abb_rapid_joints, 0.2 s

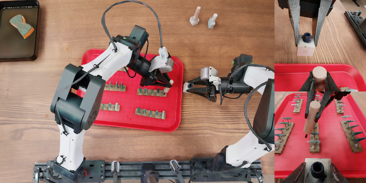R joints -13 105 50 -47 -67 -100, 277 -163 84, 14 91 -39, 98 -17 -4, 28. L joints -29 123 86 -48 63 63, 284 -78 110, -40 -80 -44, -90 27 33, 13. Camera 20 34 891, 29 -1 -96, -3 -100 0
T_ROB_R: MoveAbsJ [-12.8,105.2,50.2,-46.6,-66.6,-100.2], vmax, fine, tool0;
T_ROB_R: g_MoveTo 27.5;
T_ROB_L: MoveAbsJ [-28.8,122.8,86.1,-48.4,63.2,63.0], vmax, fine, tool0;
T_ROB_L: g_MoveTo 12.7;

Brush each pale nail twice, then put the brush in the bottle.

T_ROB_R: g_MoveTo 0.0;
T_ROB_L: MoveAbsJ [-29.2,123.8,85.7,-48.5,64.2,64.1], vmax, fine, tool0;
T_ROB_L: g_MoveTo 0.0;
